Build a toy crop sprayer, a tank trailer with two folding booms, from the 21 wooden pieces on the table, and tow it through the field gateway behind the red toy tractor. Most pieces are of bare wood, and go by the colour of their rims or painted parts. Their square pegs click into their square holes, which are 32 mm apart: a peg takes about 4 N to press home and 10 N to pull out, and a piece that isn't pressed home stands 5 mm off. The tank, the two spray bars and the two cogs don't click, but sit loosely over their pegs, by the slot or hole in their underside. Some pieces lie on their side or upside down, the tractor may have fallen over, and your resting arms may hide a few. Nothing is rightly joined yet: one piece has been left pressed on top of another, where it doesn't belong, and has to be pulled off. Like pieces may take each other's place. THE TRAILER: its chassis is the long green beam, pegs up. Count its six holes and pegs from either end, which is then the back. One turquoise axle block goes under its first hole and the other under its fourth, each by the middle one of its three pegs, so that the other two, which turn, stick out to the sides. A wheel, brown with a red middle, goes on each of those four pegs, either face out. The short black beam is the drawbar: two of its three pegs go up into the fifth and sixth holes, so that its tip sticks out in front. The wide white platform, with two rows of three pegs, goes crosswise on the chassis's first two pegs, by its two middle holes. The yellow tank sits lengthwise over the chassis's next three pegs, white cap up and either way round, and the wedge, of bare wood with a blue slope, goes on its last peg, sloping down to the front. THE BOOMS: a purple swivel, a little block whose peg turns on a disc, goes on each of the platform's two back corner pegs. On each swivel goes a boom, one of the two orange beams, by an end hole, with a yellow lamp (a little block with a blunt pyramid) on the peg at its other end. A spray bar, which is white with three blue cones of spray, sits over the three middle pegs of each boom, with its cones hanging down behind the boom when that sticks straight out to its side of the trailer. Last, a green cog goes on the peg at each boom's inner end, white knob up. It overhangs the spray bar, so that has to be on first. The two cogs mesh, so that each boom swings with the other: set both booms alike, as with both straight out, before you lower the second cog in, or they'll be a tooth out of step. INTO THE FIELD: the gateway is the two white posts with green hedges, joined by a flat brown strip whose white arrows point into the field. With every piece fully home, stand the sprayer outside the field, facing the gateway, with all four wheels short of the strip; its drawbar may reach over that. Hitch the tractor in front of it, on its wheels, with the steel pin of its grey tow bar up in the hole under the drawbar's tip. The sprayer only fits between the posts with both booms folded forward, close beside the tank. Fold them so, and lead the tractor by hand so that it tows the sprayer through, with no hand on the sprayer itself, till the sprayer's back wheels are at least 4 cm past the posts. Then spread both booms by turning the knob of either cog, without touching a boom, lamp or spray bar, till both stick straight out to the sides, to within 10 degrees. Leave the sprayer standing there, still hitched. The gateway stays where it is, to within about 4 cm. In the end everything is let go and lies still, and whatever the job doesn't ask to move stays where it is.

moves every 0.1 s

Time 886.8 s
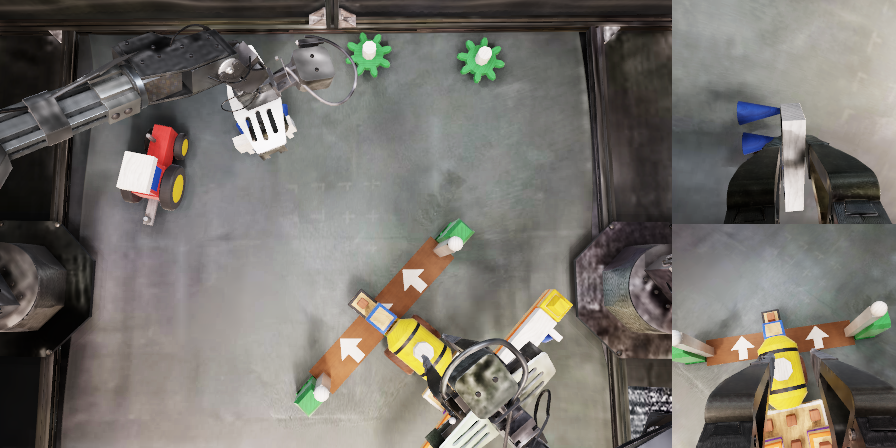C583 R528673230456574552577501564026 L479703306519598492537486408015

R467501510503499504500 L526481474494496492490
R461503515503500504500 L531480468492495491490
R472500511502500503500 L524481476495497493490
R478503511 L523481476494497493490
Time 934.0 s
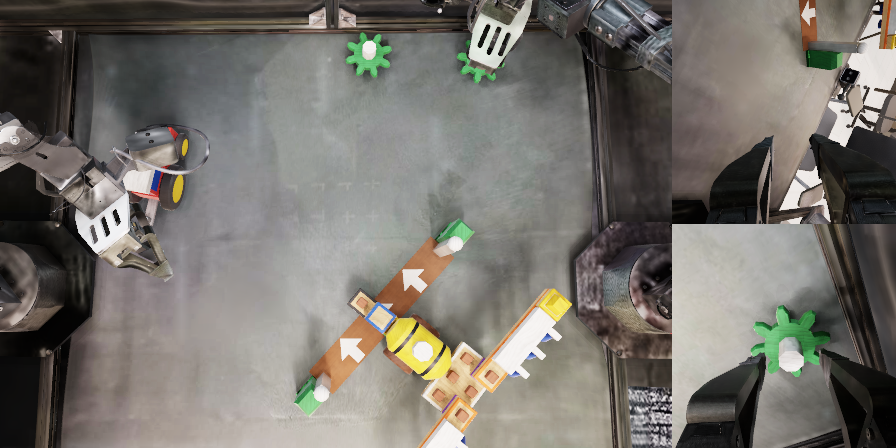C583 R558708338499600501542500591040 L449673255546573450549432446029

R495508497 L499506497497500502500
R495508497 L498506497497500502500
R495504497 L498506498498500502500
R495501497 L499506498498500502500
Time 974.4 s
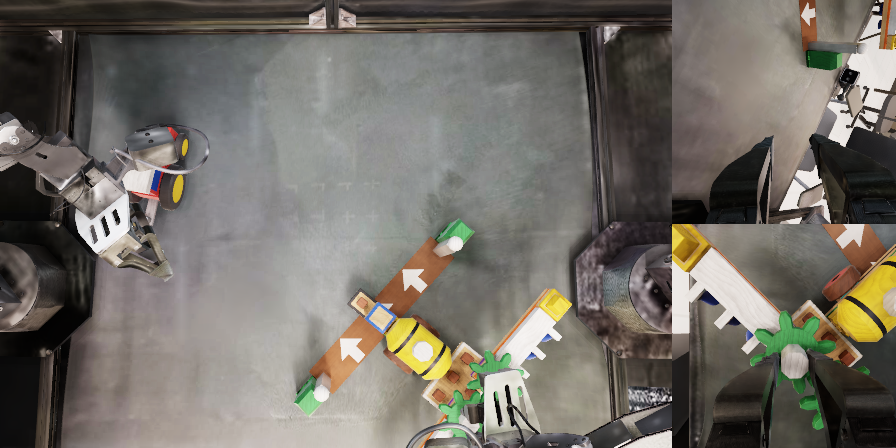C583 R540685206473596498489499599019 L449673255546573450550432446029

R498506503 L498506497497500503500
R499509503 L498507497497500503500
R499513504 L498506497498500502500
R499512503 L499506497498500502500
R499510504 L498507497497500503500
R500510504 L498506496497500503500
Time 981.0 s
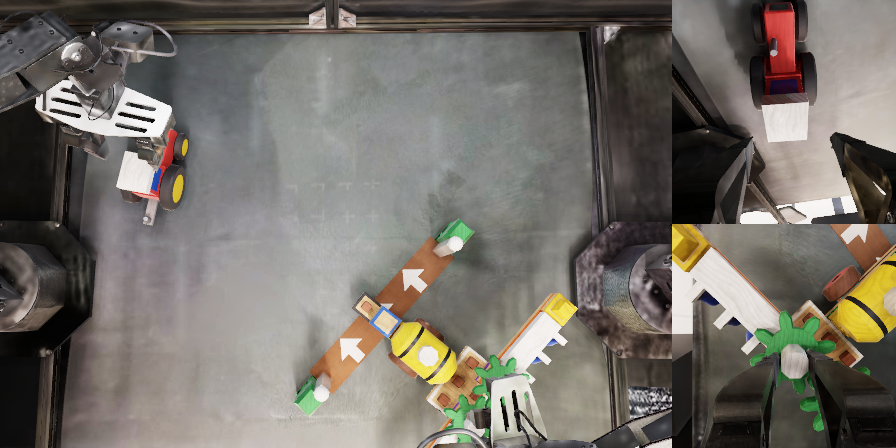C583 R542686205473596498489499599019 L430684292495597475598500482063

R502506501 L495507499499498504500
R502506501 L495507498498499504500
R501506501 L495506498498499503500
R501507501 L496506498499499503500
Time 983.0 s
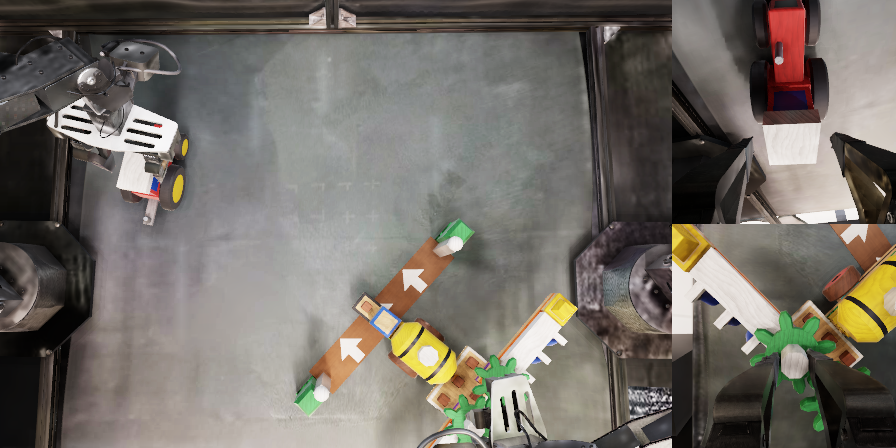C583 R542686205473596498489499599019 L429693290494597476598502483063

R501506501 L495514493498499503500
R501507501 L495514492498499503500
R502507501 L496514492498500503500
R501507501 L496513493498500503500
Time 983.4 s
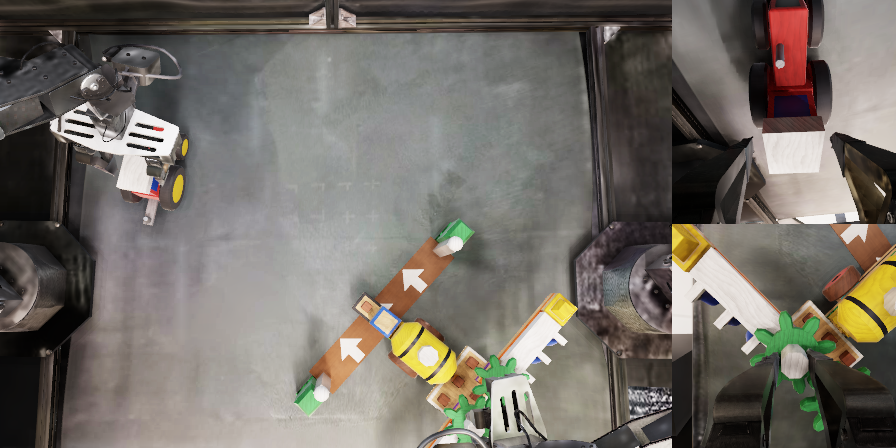C583 R542686205473596498489499599019 L428695290494597476599502483063

R502507501 L496511494498500503500
R501506501 L496508494498500503500
R501506500 L496507494498500503500
R501507501 L496506494498500503500
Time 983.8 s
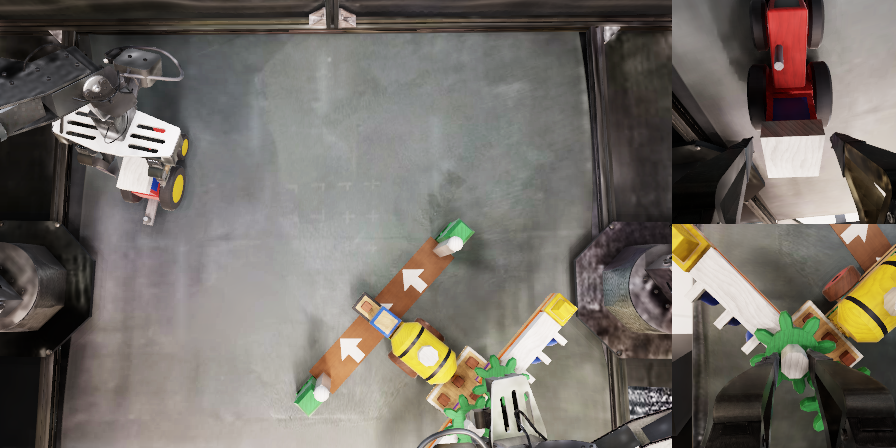C583 R542686205473596498489499599019 L428696290494597476599502483063

R501506501 L496506495498500503460
R501506500 L495506495498500503460
R501506501 L496506494498500503460
R501506501 L495506495498499503461
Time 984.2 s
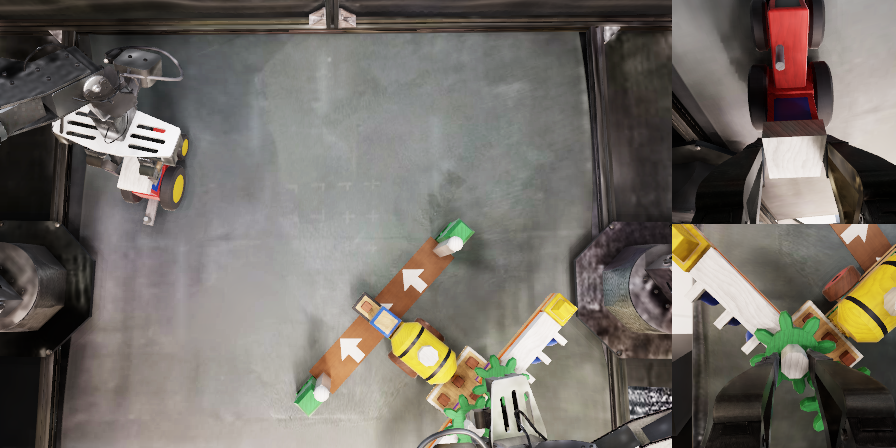C583 R542686205473596498489499599019 L428696289494597475599502483040

R502507502 L495506495498499503461
R502507501 L496506495498500503461
R502507501 L496506495498500503490
R501506501 L496506494498500503490
R502506501 L496506494499500503490
R502507501 L495506495499500503490
R501506501 L496506495498500503490
R502508502 L496506494498500503490
R501506501 L496506495498499503490
R502507501 L496506494498500503490
R502506500 L496506494498500503490
R502506501 L496506495499500503490
R501506501 L495506495498500503490
R502507501 L495506494498500503490
R502507501 L496506494498499503490
R501507501 L496506495499500503490
R501506500 L496506495
R502506501 L495507493498500503490
R501507501 L496506494498500503490
R501506501 L502486498500498502490
R502507501 L509467502502497501490
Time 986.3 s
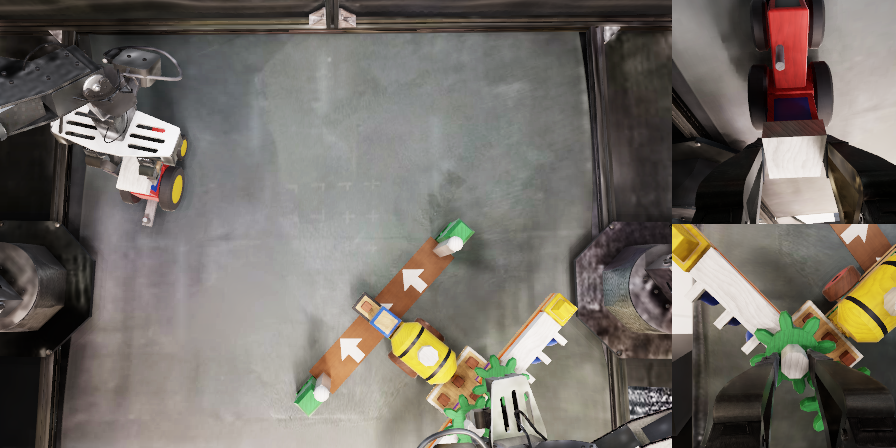C583 R542686205473596498489499599019 L428695289493597475599503484040

R501507501 L524461500504490503490
R501506501 L536466499506485505490
R502508501 L541479494506484506490
R501506501 L541489492506484506490
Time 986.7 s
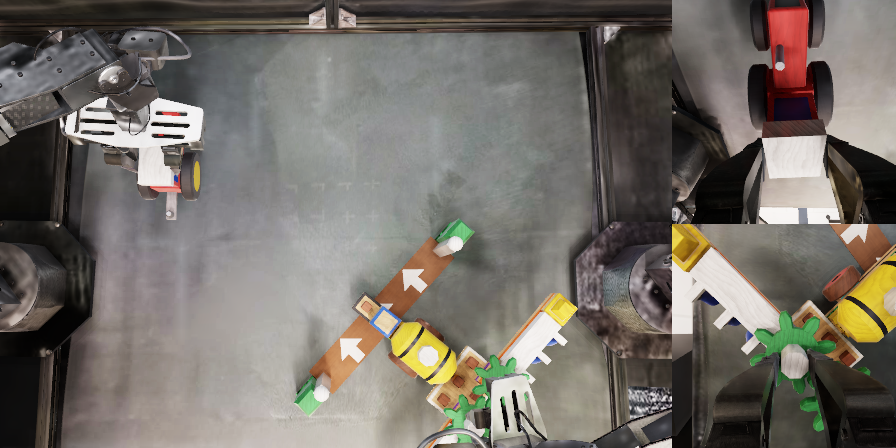C583 R542686205473596498489499599019 L440682289493598480600508504040

R502506500 L529496494504488504490
R501506501 L528499492504488504490
R502507501 L532500491505485504490
R501506501 L528500492505488503490
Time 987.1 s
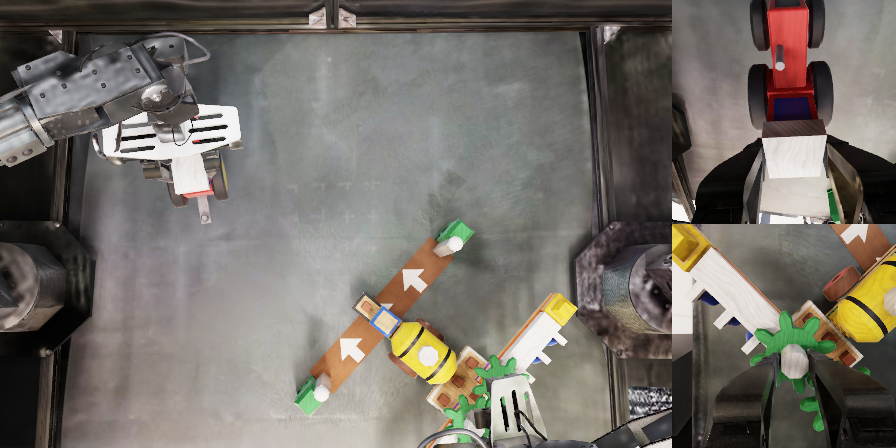C583 R542686205473596498489499599019 L450681286493598484597511521040

R501506501 L530500487505489503490
R501506500 L533500487506486503490
R501506501 L528501488505488503490
R501506501 L529500484505489501490
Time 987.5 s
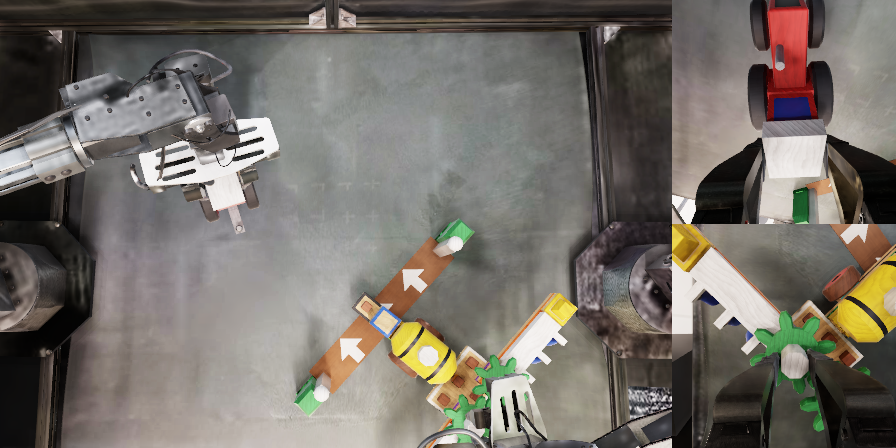C583 R542686205473596498489499599019 L461681281493599487592511537040

R502506501 L531501482505486501490
R502506500 L529501484505487501490
R501506501 L530502480505488501490
R501506500 L531501478505487500490
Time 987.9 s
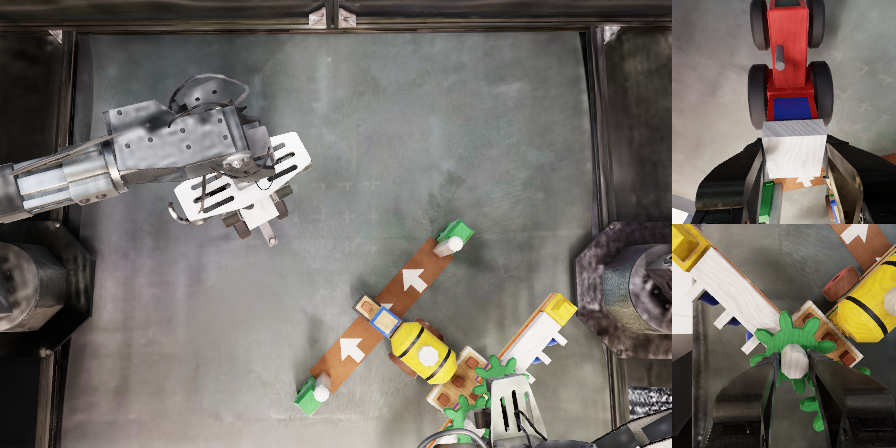C583 R542686205473596498489499599019 L470681275494599491584510553040

R502506501 L528501478505487500490
R502506501 L528503476505487499490
R501507501 L528503474505486499490
R501506501 L527503475504488499490
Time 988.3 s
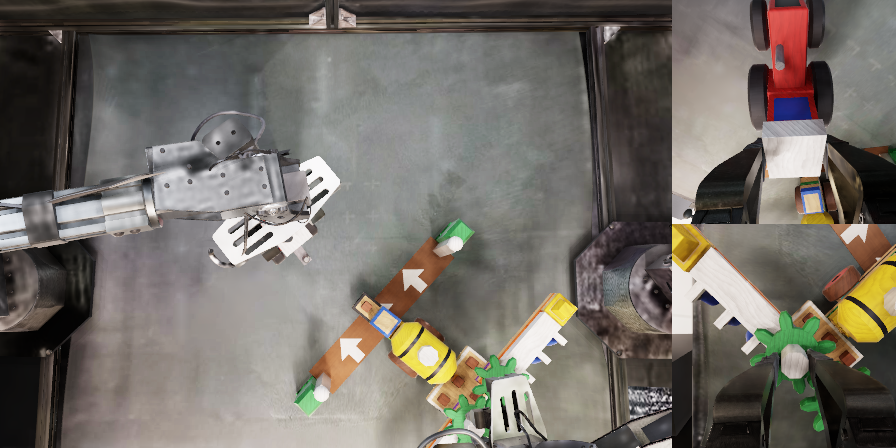C583 R542686205473596498489499599020 L479681267496600494575507566040

R501507501 L526508473504488499490
R502507500 L523513475504489498490
R502507501 L519515479503490498490
R501506500 L515511483503492499490
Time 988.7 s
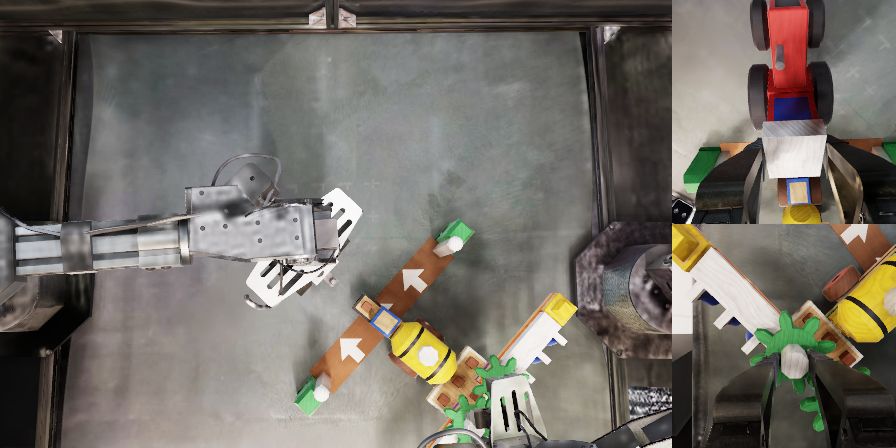C583 R542686205473596498489499599020 L487686257499600497565503576040

R502506501 L511511488502495500490
R502506500 L507512492502498500490
R502507500 L505512494
R502507501 L503510495
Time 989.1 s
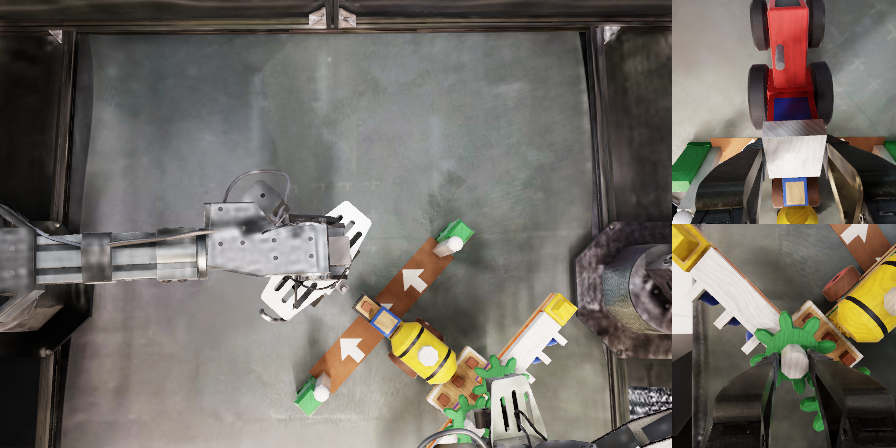C583 R542686205473596498489499599020 L490689255500600498563502578040

R502507501 L501510495501498501490
R501506501 L500509495
R502506501 L500510496
R502506500 L500509495
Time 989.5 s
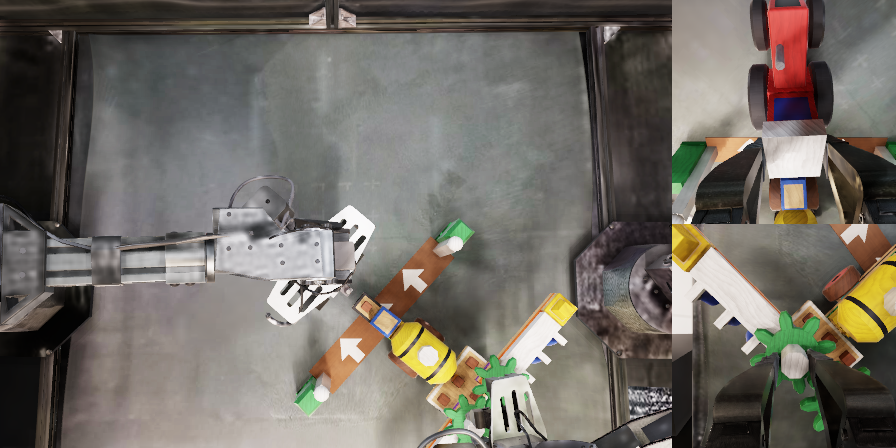C583 R542686205473596498489499599020 L492692254500600498562502579040

R502507501 L499508496
R501507501 L497507496
R501506501 L497504497
R501507501 L496503497
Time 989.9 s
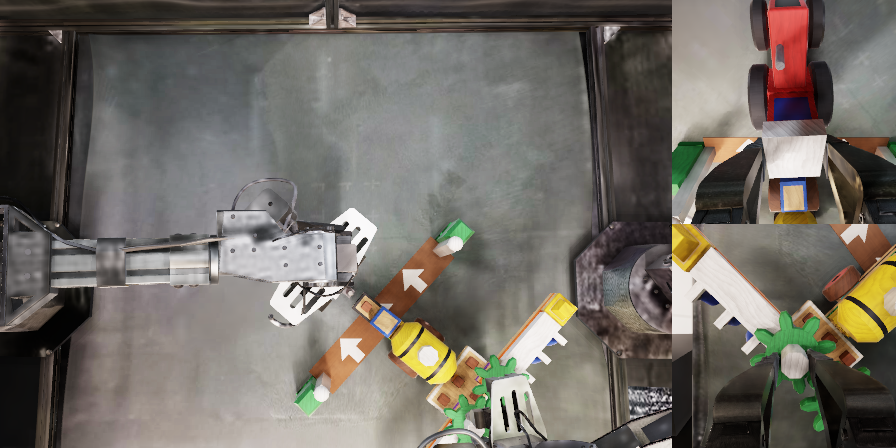C583 R542686205473596498489499599020 L492693253500600498562502579040

R502506500 L495503498
R501506501 L496503499
R502507501 L496503497
R502507501 L496503499
R501506500 L496503498
R502506501 L496503498
R502506501 L496503498
R502507501 L495503498
R502508501 L496503498
R502506501 L496503498
R501506501 L496502499
R501506501 L496503498
R501506500 L496503497
R502507501 L495502498
R502506500 L496503497
R502506501 L497502498
R502507500 L495503497
R502507501 L496503498
R502506501 L496502498
R502507501 L495502498
R502507500 L495503498
R501506501 L496502498
R502507501 L496503498
R502507501 L496502498
R502507501 L496502497
R502506501 L497501498
R501506500 L496503498
R502507500 L495503499
R502507501 L496503498
R501506500 L496501498
R501506501 L496503498
R502507501 L499506495502499503490
R502507501 L501509493503498504490
R501507501 L506506490503499502490
R502507501 L508501490
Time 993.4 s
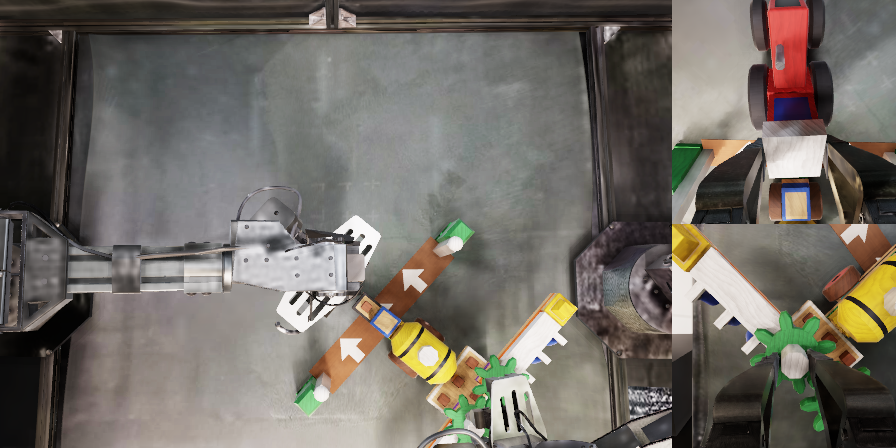C583 R542686205473596498489499599020 L493696251497600499561502579040

R502507501 L508499491
R502507501 L505499494
R501507501 L504498495
R501506500 L505499494
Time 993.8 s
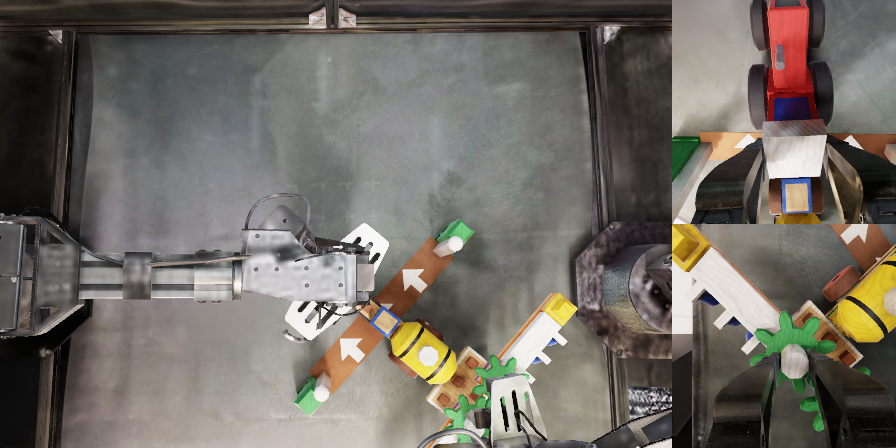C583 R542686205473596498489499599020 L496696249498600499561502579040

R502506501 L505499493
R502507501 L505499494
R501507501 L503499495
R501507501 L501499496
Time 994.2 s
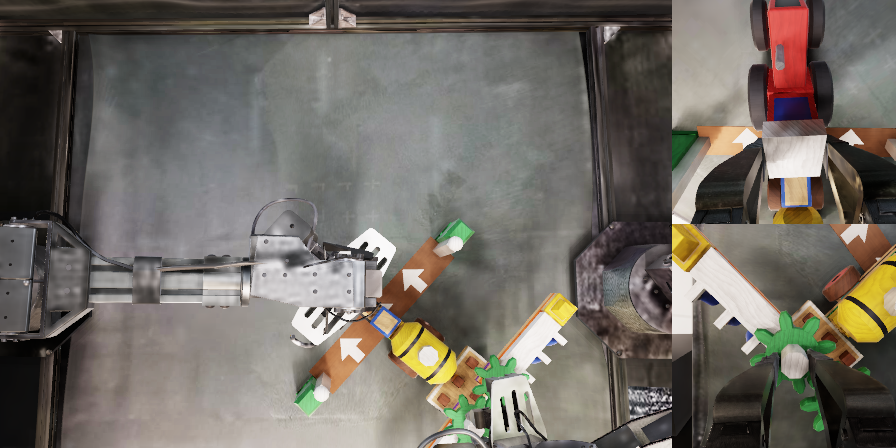C583 R542686205473596498489499599020 L497696248497600499561502579040

R501505500 L499498498
R501506500 L499498498
R502507501
R502507501 L499499498
R501506500 L500498499
R502507501 L499498498
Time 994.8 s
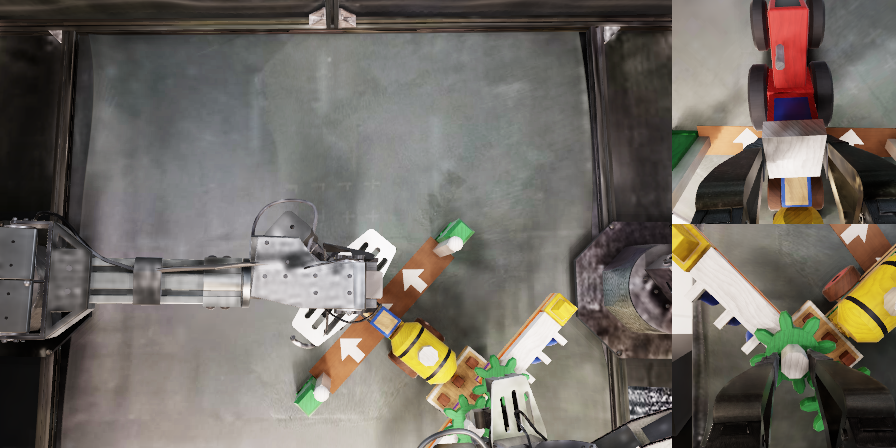C583 R542686205473596498489499599019 L497696248497600500561502579040

R501506501
R502507500
R502507501
R502507501
R501506501 L500498499
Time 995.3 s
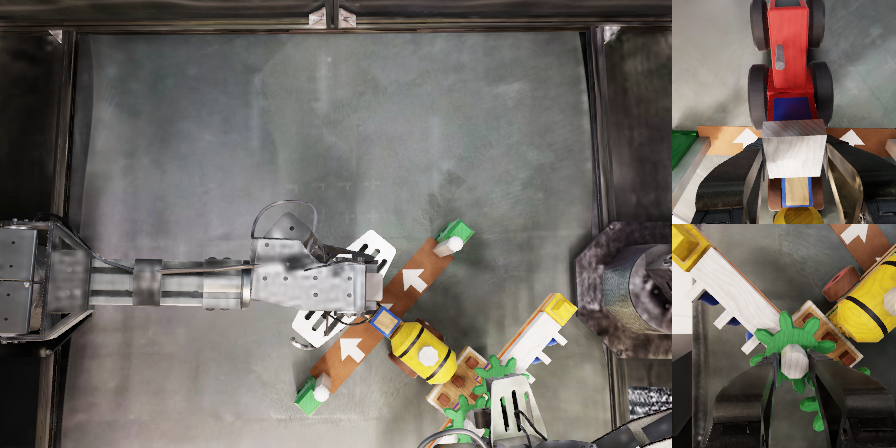C583 R542686205473596498489499599019 L497696247497600500561502580040

R502507501
R501506501
R501507501
R502506501
R501507501
R502507501
R501506501 L500498503499499499490
R502506501 L499498505499498498490
R501506501 L499498506499498498490
R501506500 L497498505
